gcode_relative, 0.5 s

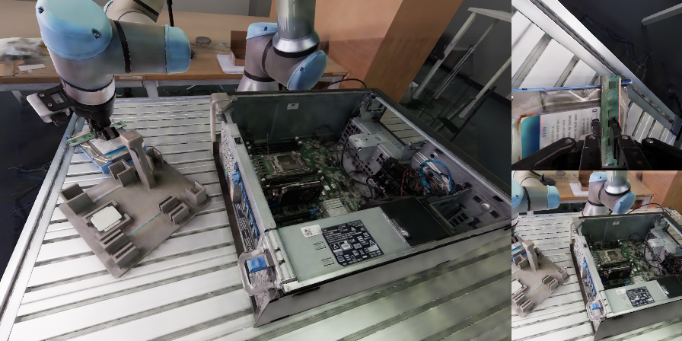R 468 165 52, 29 -44 -85, 47 -70 53, 14. Camera 267 688 414, -28 -64 -72, -95 29 12

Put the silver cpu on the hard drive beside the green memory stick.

G91 G1 X17.2 Y92.8 Z29.6 A13.8 B1.4 C-19.1 S15.0
